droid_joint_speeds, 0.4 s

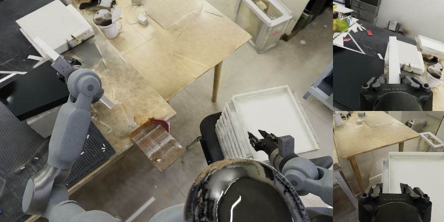R joints -137 3 57 137 81 -4 39, 395 -286 132, 76 9 -64, 12 -99 0, 42. L joints 35 -50 -13 -101 -91 22 -82, 658 431 283, 71 46 -53, 66 -70 29, 28. Camera -25 89 1115, 48 -3 -88, -7 -100 0

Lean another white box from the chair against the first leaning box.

[-0.04, -0.19, -0.06, -0.06, 0.05, 0.19, 0.05, 0.58, 0.06, 0.03, -0.02, -0.02, 0.01, -0.05, 0.05, 1.00]
